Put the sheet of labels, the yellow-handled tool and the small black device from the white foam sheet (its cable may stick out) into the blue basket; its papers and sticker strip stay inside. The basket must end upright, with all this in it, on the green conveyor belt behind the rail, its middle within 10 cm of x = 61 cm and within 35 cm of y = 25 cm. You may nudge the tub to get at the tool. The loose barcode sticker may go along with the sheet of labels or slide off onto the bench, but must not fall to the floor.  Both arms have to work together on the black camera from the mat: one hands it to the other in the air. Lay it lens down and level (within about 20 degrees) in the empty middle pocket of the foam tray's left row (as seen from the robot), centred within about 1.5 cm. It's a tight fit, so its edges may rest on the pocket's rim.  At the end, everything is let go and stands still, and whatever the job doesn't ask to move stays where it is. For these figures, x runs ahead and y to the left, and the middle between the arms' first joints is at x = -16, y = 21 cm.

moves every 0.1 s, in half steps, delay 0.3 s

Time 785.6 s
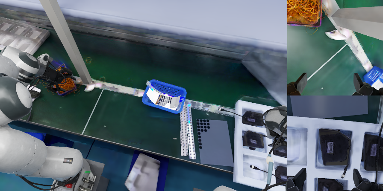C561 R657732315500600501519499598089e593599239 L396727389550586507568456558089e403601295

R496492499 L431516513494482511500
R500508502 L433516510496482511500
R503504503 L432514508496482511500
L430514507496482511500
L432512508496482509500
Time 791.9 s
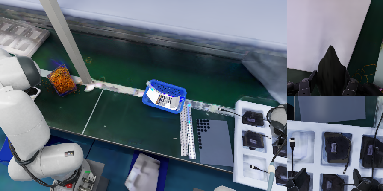C561 R655723313500600500519500598089e589599231 L319754397502598521510479597057e392618327

L559466488501514504490
L563474491501516506490
L564478493499520506490
L564480493499520506490
L562482493499520506490
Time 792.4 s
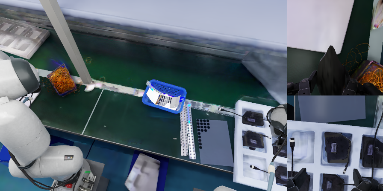C561 R655723313500600500519500598089e589599231 L332744395502598521520479596057e398609316

L566484492501522506490
L564484493501522506490
L564486495499520506490
L566488494499520506490
L567488496502522508490
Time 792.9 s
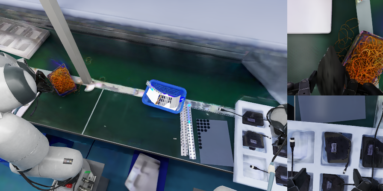C561 R655723313500600500519500598089e589599231 L350739394501598521541481589057e402603304

L566490494501522506490
L566490492499522506490
L565490497499522506490
L567490496501520506490
L566492494501520506490
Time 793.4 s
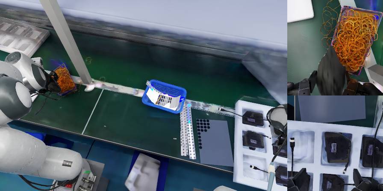C561 R655723313500600500519500598089e589599231 L368736393500598520560484578057e403601295

L566494494499522506490
L567494496499522506490
L567494496501522506490
L566494494501522506490
L566496494499522506490
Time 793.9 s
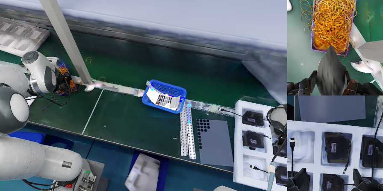C561 R655723313500600500519500598089e589599231 L386735392499598520576488564057e404599288

L567496496499522506490
L567496496499522506490
L566494494499522506490
L566496494499520506490
L567496496499520506490
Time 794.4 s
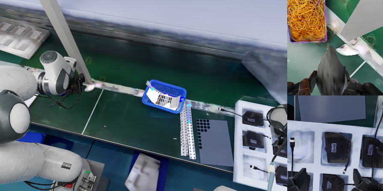C561 R655723313500600500519500598089e589599231 L404734391498598520589493546057e406599286

L565498497499522506490
L565498497499522504490
L565498497499522504490
L565500497499522506490
L567500498499522506490
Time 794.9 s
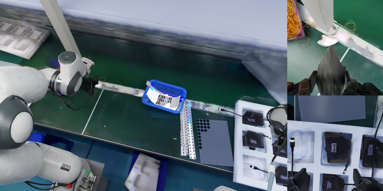C561 R655723313500600500519500598089e589599231 L422733390497598520597498526057e409599285

L567500498499522506490
L565500498499522506490
L565500498499522506490
L565500498499522506490
L565500498497522507490
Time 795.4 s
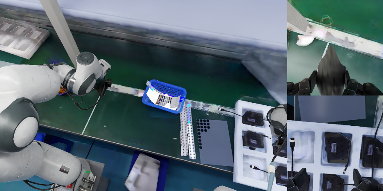C561 R655723313500600500519500598089e589599231 L440733389496598520600503504057e413599287

L565502498497522507490
L566502500499522506490
L566502500499522506490
L565502498499522506490
L565500498499522506490
